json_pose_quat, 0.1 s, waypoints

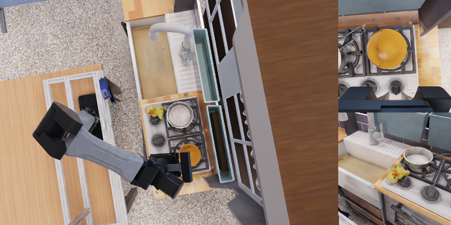R 235 -199 44, 33 -2 -94, -7 -100 0, 28. Camera 291 -72 962, 1 5 -100, 98 -17 0
{"arm": {"position": [0.235, -0.199, 0.044], "rotation": [0.006, 0.985, -0.035, 0.170], "gripper": 0.028}}

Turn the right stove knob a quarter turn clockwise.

{"arm": {"position": [0.236, -0.199, 0.032], "rotation": [0.000, 0.986, -0.038, 0.164]}}
